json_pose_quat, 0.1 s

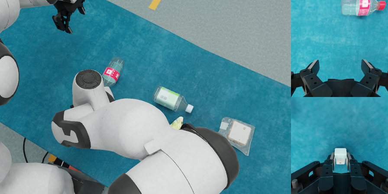R 264 264 31, -18 15 -97, -67 -74 1, 22. L 555 434 174, 0 -15 -99, -100 2 0, 85. Camera 127 -49 1023, 30 14 -94, 43 -91 0
{"right": {"position": [0.264, 0.264, 0.031], "rotation": [0.040, -0.925, 0.360, 0.113], "gripper": 0.022}, "left": {"position": [0.555, 0.434, 0.174], "rotation": [0.053, 0.699, -0.712, 0.051], "gripper": 0.085}}

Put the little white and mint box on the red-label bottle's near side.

{"right": {"position": [0.270, 0.266, 0.028], "rotation": [0.042, -0.931, 0.346, 0.112], "gripper": 0.006}, "left": {"position": [0.554, 0.434, 0.173]}}
